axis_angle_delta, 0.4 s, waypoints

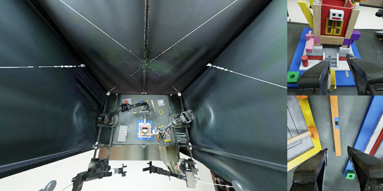R -142 -179 84, -4 -2 -100, -23 97 -1, 32. L -3 -14 111, -96 11 -24, 6 98 19, 26. Camera -180 15 1234, 43 -1 -90, 1 -100 1

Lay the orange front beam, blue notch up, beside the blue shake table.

right position: -0.7 0.1 -2.7; rotation: 0.13 -0.61 0.79 3.8; gripper: 3.3
left position: 0.8 -0.2 0.1; rotation: -0.96 -0.14 -0.25 7.9; gripper: 2.5
